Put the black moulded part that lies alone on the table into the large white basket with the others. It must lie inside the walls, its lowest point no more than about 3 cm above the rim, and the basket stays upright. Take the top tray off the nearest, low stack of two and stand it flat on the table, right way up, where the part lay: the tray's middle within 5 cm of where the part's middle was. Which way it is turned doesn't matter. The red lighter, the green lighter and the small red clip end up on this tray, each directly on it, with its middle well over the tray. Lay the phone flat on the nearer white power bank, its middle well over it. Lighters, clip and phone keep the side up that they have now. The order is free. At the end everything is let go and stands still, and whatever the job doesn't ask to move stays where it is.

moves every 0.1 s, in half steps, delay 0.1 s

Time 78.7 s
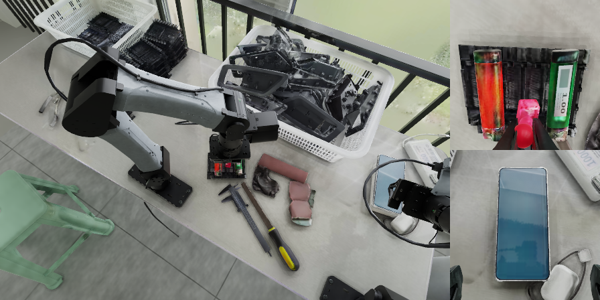C562 R613645292524578558593499462095 L503662326497600508600503502011

L496498510506494500490
L497498510506494500490
L497496510506494500490
L498496512506494500490
L497496510506494500490
L497496510506494500490
L497496510506494500490
L497496510504494500490
L497496510504494500490
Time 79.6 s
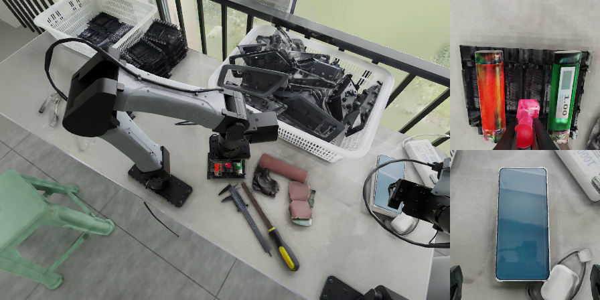C562 R613645292524578558593499462095 L503662327497600509600503503009

L499496509504496498492
L499496509504496498492
L499496507504496498492
L499496507
L499498507
L499496509
L499496507
L499496507
L499496507
L499496507
L499496507
L499496507
L498496505
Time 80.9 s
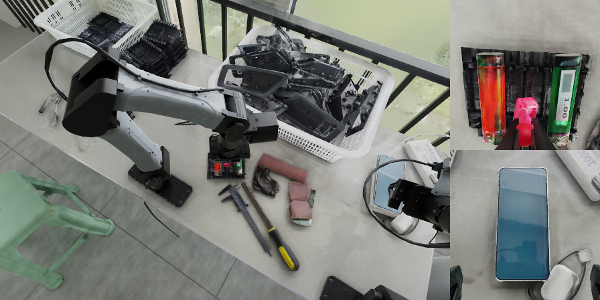C562 R613645292524578558593499462095 L503662327497599510600503504009

L500498504
hold
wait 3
L501504502
L503512501
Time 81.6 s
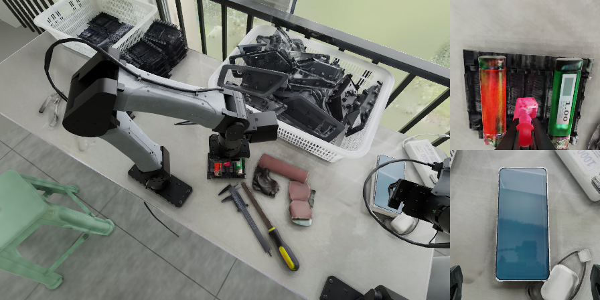C562 R613645292524578558593499462095 L503662328497599510600503505009

L503518501
L503520501
L500514500
L497510499
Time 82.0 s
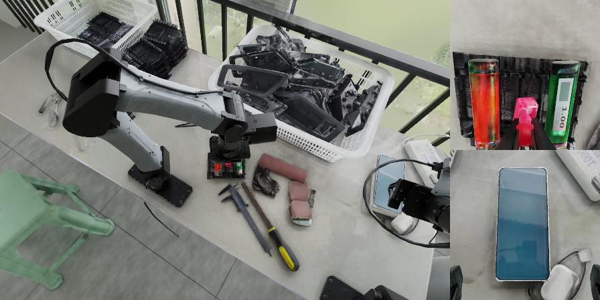C562 R613645292524578558593499462095 L504664328499599511600501505009

L497508499500500504522
L497506499502500504522
L498506501501500502516
L497506499
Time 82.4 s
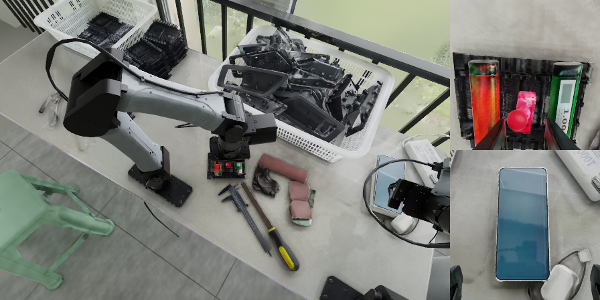C562 R613645292524578558593499462095 L503664328498599511600501506030

L499506498
hold
L504484498
L506466500
L516442498
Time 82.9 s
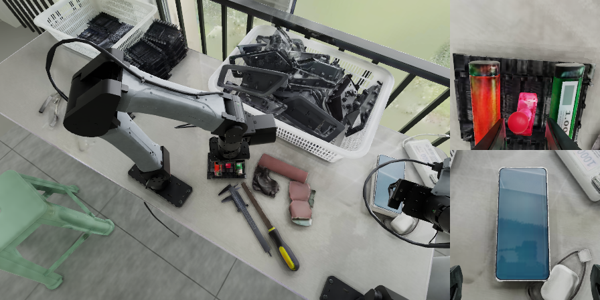C562 R613645292524578558593499462095 L502664328496599511600503506030

L533422497
L538410493500502494500
L539406488
L537412485
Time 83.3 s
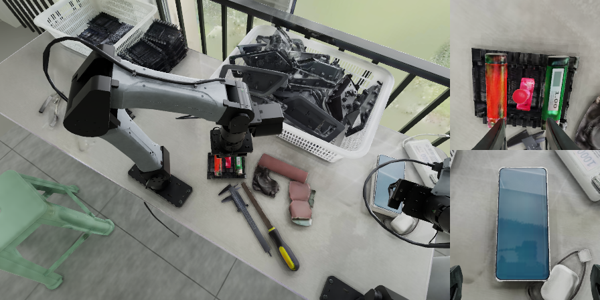C562 R613645292524578558593499462095 L505651328496599511600504507030

L536420483
L526448485
L520472490
L511488491
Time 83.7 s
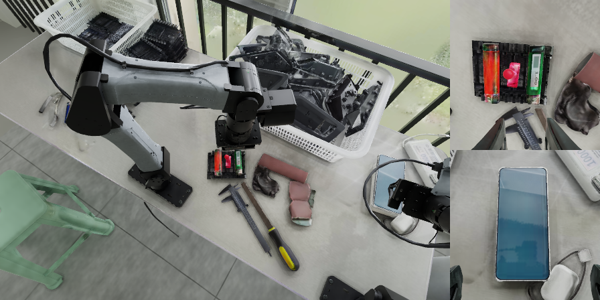C562 R613645292524578558593499462095 L508643327498599511600502507030

L510490494
L510490494
L510490494
L510490494
L510490492
L510492492
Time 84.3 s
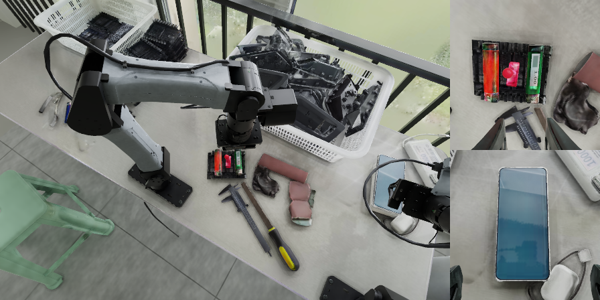C562 R613645292524578558593499462095 L508642326497599511600502507030

L507494495
L505496496
L503496497
L503496497
L503496497
L503496497
L503496497
L503498497
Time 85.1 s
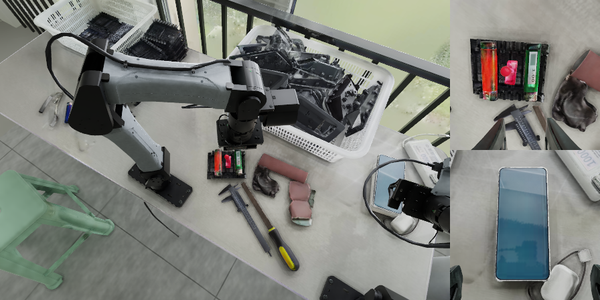C562 R613645292524578558593499462095 L509642326498599511600502506030

L503498497
hold
hold
hold
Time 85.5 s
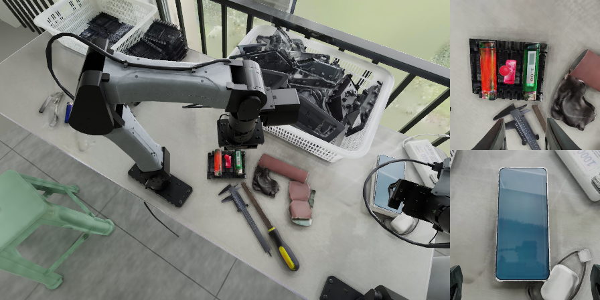C562 R613645292524578558593499462095 L509641326498599511600501506030

hold
hold
hold
hold
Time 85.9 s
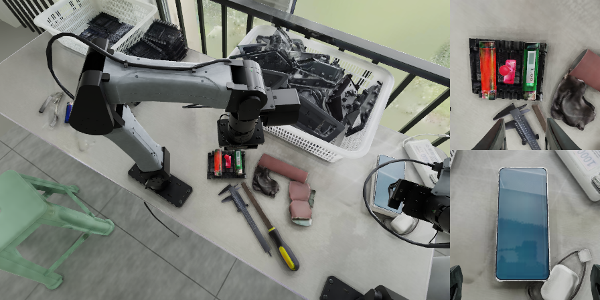C562 R613645292524578558593499462095 L509641326498599511600502506030

hold
hold
hold
hold
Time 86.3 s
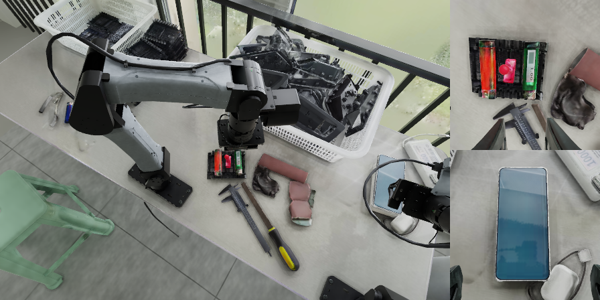C562 R613645292524578558593499462095 L509641326498599511600502506030

hold
hold
hold
hold
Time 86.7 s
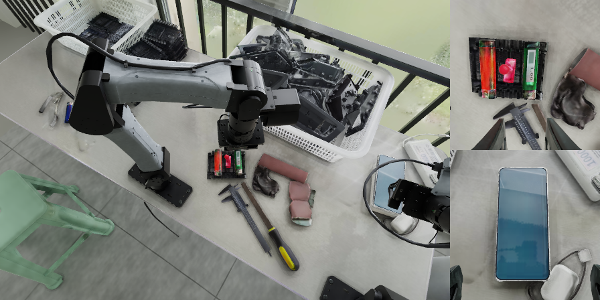C562 R613645292524578558593499462095 L509641326498599511600502506030

done
